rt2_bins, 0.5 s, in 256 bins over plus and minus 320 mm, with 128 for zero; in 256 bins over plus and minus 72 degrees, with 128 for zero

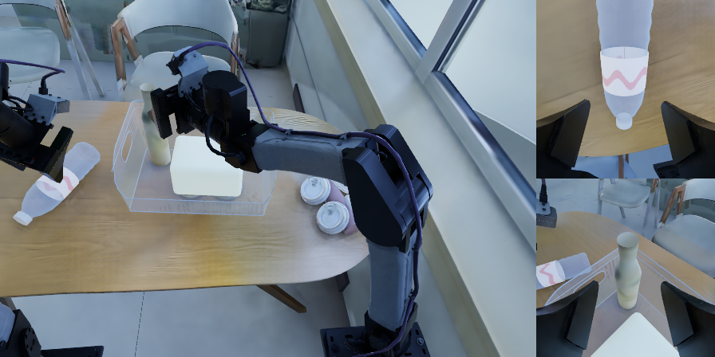R 446 102 222, 73 68 -9, 68 -73 0, 76. L 372 371 101, 30 -15 -94, -40 -92 1, 87. Camera -127 2 679, 63 -16 -76, -10 -99 12

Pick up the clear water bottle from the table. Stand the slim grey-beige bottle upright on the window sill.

0 135 135 126 127 129 128 36 130 129 119 129 127 128 0
